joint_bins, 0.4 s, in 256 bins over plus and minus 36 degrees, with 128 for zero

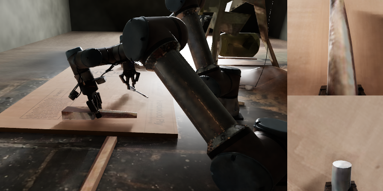R joints 50 -62 99 -115 -87 -164, 520 -549 57, -12 17 -98, -83 -56 1, 28. L joints 48 -37 54 -93 -102 -43, 603 -140 54, -32 1 -95, -5 100 3, 44. Camera 276 890 536, 11 -93 -34, -99 -12 1

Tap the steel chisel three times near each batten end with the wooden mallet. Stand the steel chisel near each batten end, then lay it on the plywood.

128 128 128 128 128 128 1 128 128 128 128 128 128 10
